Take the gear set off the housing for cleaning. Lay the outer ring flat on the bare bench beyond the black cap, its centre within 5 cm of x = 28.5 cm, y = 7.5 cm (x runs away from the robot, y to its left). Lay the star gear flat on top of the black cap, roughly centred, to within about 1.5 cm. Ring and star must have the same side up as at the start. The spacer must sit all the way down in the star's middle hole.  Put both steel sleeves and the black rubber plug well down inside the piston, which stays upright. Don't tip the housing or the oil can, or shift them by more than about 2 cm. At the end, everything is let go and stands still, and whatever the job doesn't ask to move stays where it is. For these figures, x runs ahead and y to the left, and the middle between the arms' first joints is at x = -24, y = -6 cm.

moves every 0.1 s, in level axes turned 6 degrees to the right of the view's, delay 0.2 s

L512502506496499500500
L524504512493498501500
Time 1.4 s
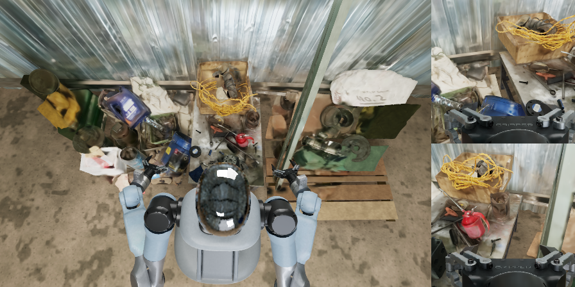C565 R592643302472556578594501533104e587603156 L424642291519558580598494481104e445606149

L545502522490499501500e373438512
L557507523485499501500e323421555
L573520518476497501500e319440616
L589528514469496502500e350480672
L597535504463496505500e398521706
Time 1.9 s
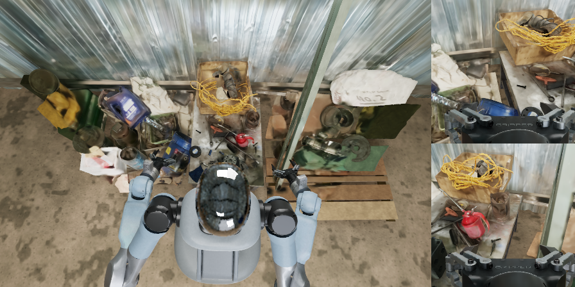C565 R592643302472556578594501533104e587603156 L434639302515562577599492487104e420600156

L597542492456496511500e447542729
L596546478451498516500e451476780
L598545469449502521500e474422808
L588549456445503528500e506371814
L571557444442501536500e540357796
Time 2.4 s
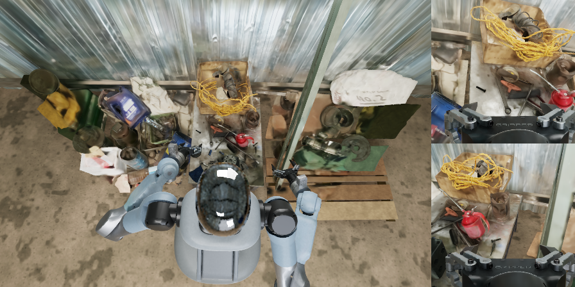C565 R592643302472556578594501533104e587603156 L472638317528569567594466495104e396609201

L555560439441500543500e571348771
L539560441443499549500e596347737
L519558453451498552500e607362691
L507549472462496549500e609389640
L494536498481494537500e584424581
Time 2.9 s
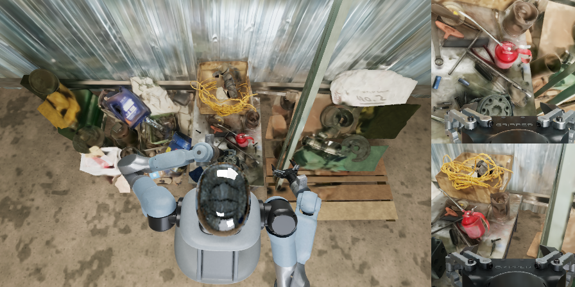C565 R592643302472556578594501533104e587603156 L520647304538589523592460502104e405600265

L498523517498496517500e544469530
L499514507500499504500
L500505501
hold
hold
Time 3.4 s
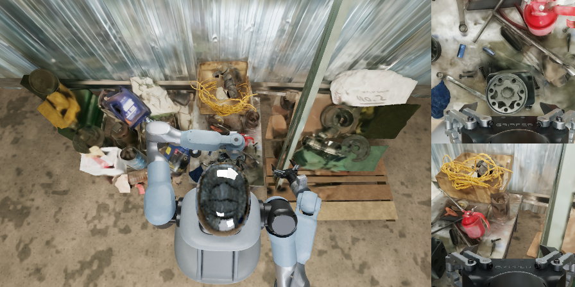C565 R592643302472556578594501533104e587603156 L522660300502600500599498511104e432577297

hold
L499510501
L497518504
L496523502
L497523501
L499518499
L499513500
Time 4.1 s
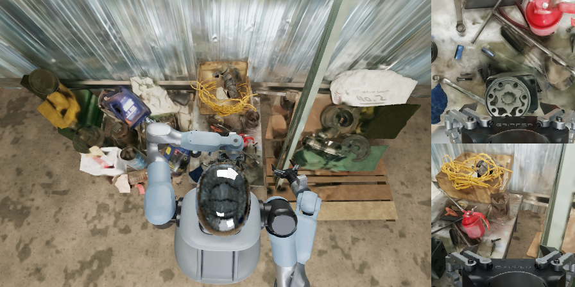C565 R592643302472556578594501533104e587603156 L521667301502600500599498511104e432579296

L500508500
L500505499
L501502499500500500460
L501501500500500500460
L501500500500500500466
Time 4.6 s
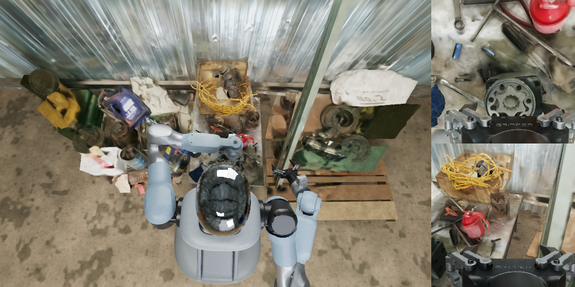C565 R592643302472556578594501533104e587603156 L521672301502600499599498511099e432581295

L500500500500500500479
L500500500500500500479
L500500500500500500479
L500497500
L500493500
L500487500
L501482502
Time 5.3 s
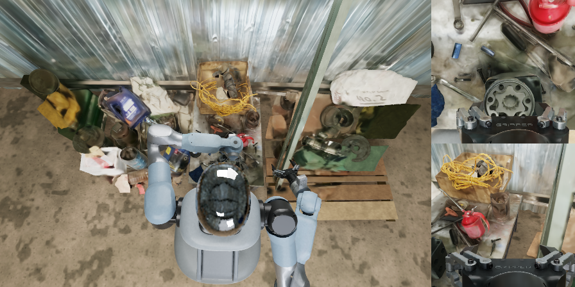C565 R592643302472556578594501533104e587603156 L521672301502600499599499511082e432581295

L501480503
L501481503
L501487502
L501493502
L500497501
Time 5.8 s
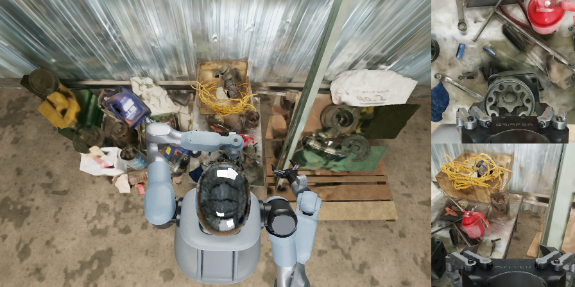C565 R592643302472556578594501533104e587603156 L521665301501600499599499511082e432579296

L500497502
L500497502
L501498501
hold
hold
hold
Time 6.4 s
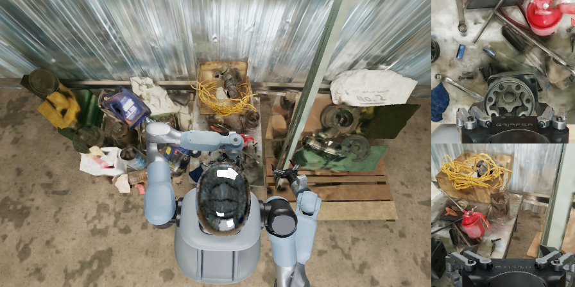C565 R592643302472556578594501533104e587603156 L521664301502600499599498511082e431578296

L491498508
L482498515500499500490
L468499528
L460500535500498500490
L452506541501496500490
L452511542501496500490
L452521540500497501490
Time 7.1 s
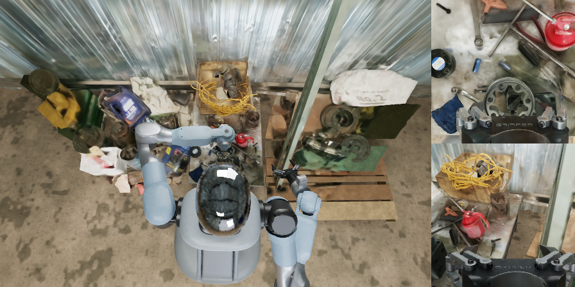C565 R592643302472556578594501533104e587603156 L507664312502600499599498512082e421575292

L453528539500497501490
L453534536500496501490
L452537534499496501490
L454538534499497501490
L453538534499497501490e499517493
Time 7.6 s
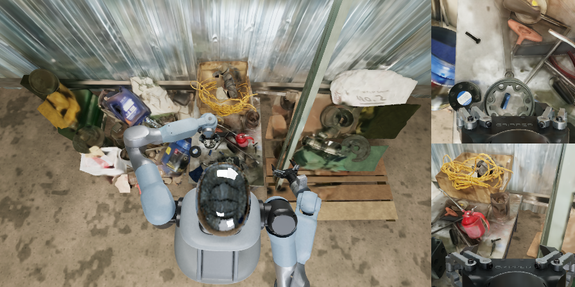C565 R592643302472556578594501533104e587603156 L485675332502600500599498516082e411576286

L466542523499497501490e504522494
L479547513500497500490
L494539502
L495528498
L498518499
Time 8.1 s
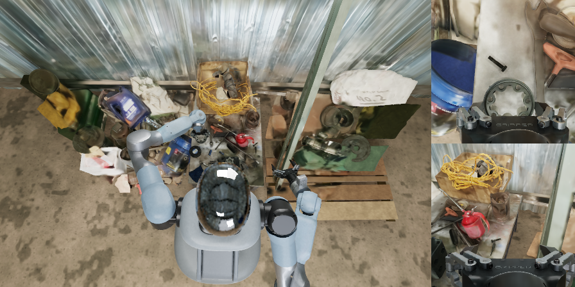C565 R592643302472556578594501533104e587603156 L469694345502600501598498520082e412583284

L499514499
L499509498
L499506498e504495505
L499504498499500500515e503494505
L498502500500501501515
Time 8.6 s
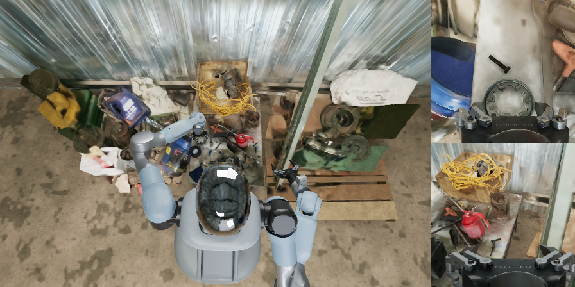C565 R592643302472556578594501533104e587603156 L469701345502600500598498520082e414587284

L498501501500500501512
L499502498
L499502498
L499502499
L499502499
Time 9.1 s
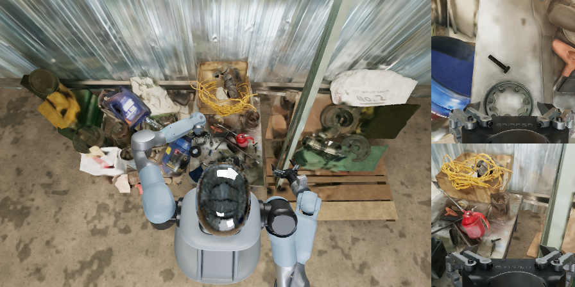C565 R592643302472556578594501533104e587603156 L469701345502600500598498520096e415585285

hold
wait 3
L500488499
L500475499
L508456497501501499467
L516445492501501499467
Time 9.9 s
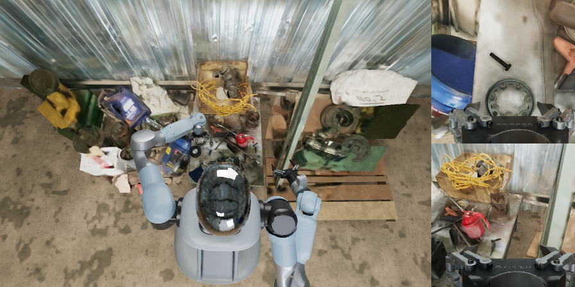C565 R592643302472556578594501533104e587603156 L468700344501600499598499520096e414584285

L532448480501501499475
L542455470501502499492e497493500
L548460462500503499500e503497503
L549461463
L550462463
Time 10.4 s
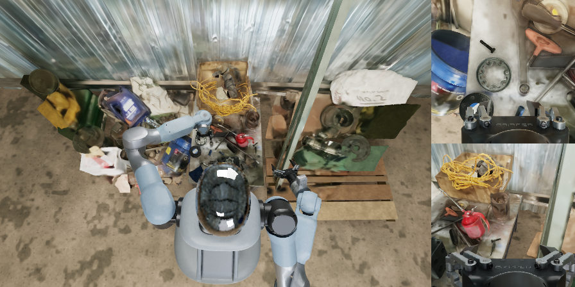C565 R592643302472556578594501533104e587603156 L480677334501600499598499520063e411576286

L549462463501503499500
L551472460501503499500
L553481459501503499500
L548492460
L543499464
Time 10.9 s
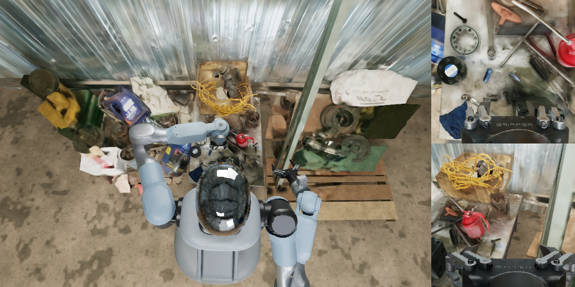C565 R592643302472556578594501533104e587603156 L505661315501600500598499519062e419575291

L529504474
L519504482
L507503493
L503501497
hold
